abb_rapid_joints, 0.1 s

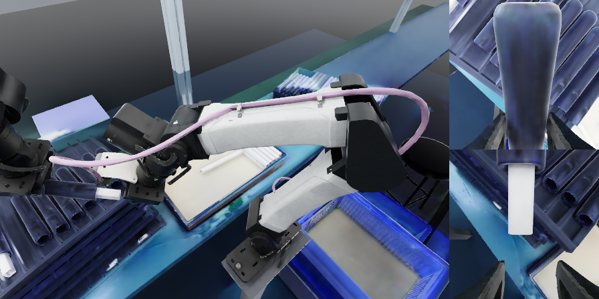R joints 39 65 48 -38 0 -16, 233 -44 304, 44 35 -83, 78 -61 16, 40. L joints -25 96 92 -73 -8 -76, 328 99 354, 27 3 -96, 76 -63 19, 30. Camera -115 1 755, 52 -44 -73, -64 -77 1
T_ROB_R: MoveAbsJ [38.5,65.5,47.7,-37.9,0.1,-16.5], vmax, fine, tool0;
T_ROB_R: g_MoveTo 40.2;
T_ROB_L: MoveAbsJ [-25.5,96.4,92.3,-72.7,-8.3,-76.2], vmax, fine, tool0;
T_ROB_L: g_MoveTo 30.4;

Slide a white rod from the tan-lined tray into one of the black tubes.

T_ROB_R: MoveAbsJ [34.7,62.4,44.7,-41.4,2.2,-10.7], vmax, fine, tool0;
T_ROB_R: g_MoveTo 40.3;
T_ROB_L: MoveAbsJ [-18.0,102.0,95.4,-76.2,-1.7,-55.5], vmax, fine, tool0;
T_ROB_L: g_MoveTo 0.0;
